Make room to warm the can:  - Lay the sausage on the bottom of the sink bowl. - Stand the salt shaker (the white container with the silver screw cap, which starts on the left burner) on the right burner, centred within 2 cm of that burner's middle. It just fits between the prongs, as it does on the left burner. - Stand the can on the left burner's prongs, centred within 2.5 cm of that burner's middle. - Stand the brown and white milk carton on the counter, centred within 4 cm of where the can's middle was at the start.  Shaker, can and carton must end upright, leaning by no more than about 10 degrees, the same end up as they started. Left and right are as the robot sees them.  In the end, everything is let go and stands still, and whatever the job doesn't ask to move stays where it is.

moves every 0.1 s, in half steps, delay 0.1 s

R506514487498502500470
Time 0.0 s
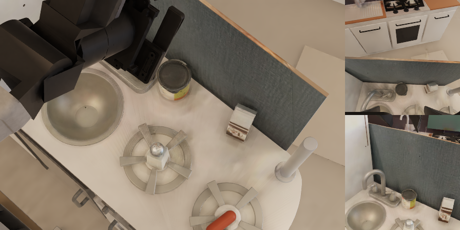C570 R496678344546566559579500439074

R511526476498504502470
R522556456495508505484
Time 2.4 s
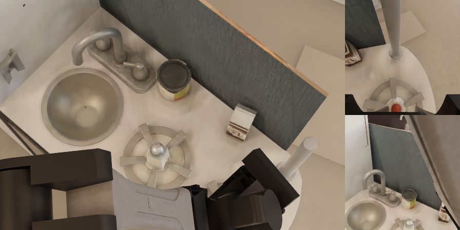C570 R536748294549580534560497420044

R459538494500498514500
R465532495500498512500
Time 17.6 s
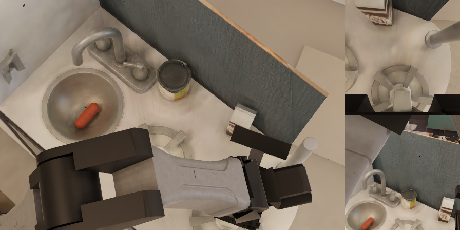C570 R531752294509597523594500465027

R496506501
hold
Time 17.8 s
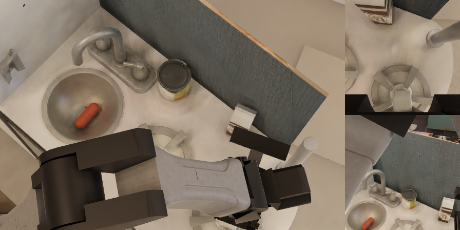C570 R531753294509597523594500465027

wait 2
R498508500
R498516500
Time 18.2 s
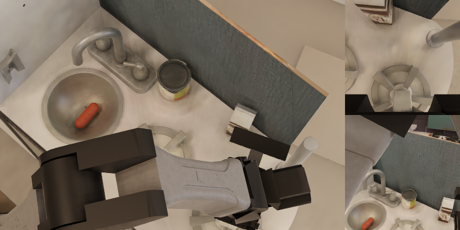C570 R531753294509597523594500465027

R498512500500500502527
R498504500500500502527
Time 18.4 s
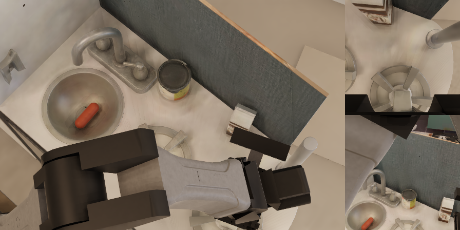C570 R531755294509597523594500465036

R502488502502500498518
R506476501501500494500
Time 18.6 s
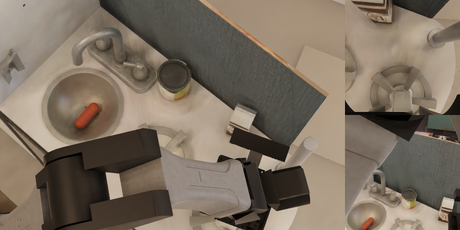C570 R531755294508597524594500465054

R506462501501500494500
R506446501501500492500
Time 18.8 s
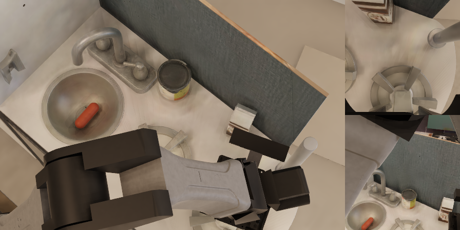C570 R531755294508597524594501465054

R523408507504500487500
R542376510507502481500
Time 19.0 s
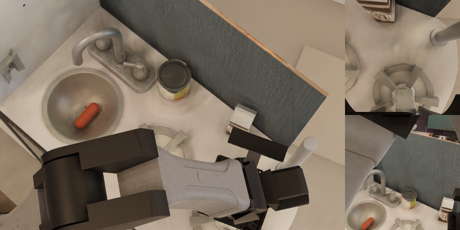C570 R529752294506597523594502465054

R519384546517502479500
R494398582527502476500
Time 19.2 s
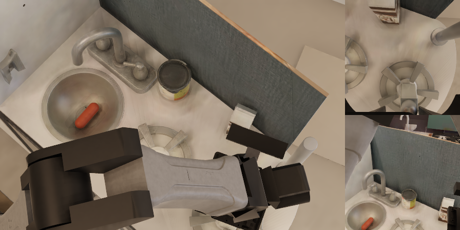C570 R530745295508596525594501465054

R457424621547510473519
R424452655563514475519
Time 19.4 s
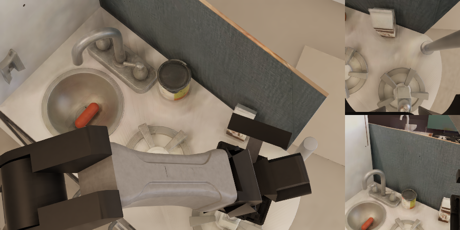C570 R530738303520592534593493464064

R405472667572518481509
R395480667575522489500
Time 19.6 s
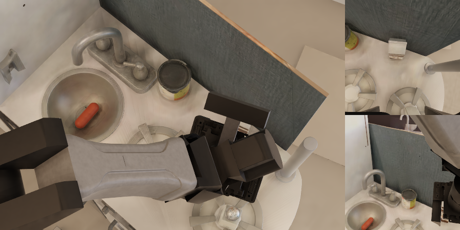C570 R525737316532580550591488461074

R390500660557520504500
R386522650537518519500
